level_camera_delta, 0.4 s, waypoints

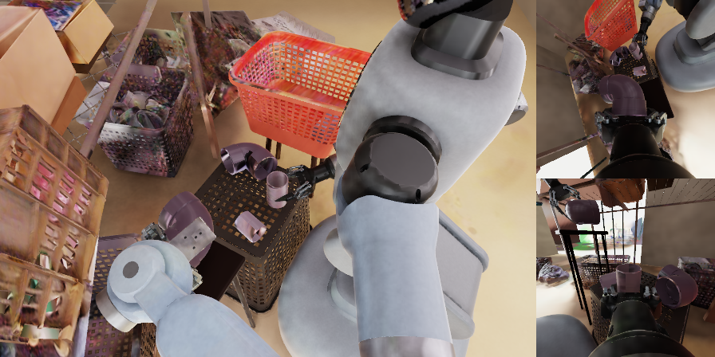R 25 900 643, -92 32 -24, -25 0 97, 64. L -182 669 327, -14 84 53, 65 48 -59, 97. Camera 1334, 0 79 61, 100 0 0

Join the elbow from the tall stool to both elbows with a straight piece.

R499490500500500501459 L498490503501500502459
